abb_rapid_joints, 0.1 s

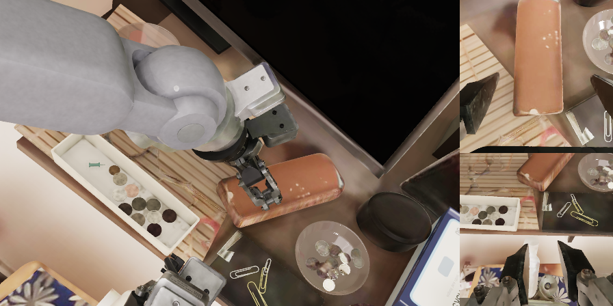R joints -128 -62 90 125 146 15 68, 473 -31 160, 66 6 -75, 10 -100 0, 29. L joints 137 75 -87 -71 -121 27 -12, 701 -21 115, 50 -33 -80, -56 -83 0, 87. Camera 225 -63 820, 55 12 -83, 52 -82 23
T_ROB_R: MoveAbsJ [-127.6,-62.1,89.8,125.2,145.7,15.0,67.9], vmax, fine, tool0;
T_ROB_R: g_MoveTo 29.4;
T_ROB_L: MoveAbsJ [137.4,74.6,-86.7,-71.1,-121.3,27.4,-12.2], vmax, fine, tool0;
T_ROB_L: g_MoveTo 87.0;

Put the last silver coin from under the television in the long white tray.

Stop;
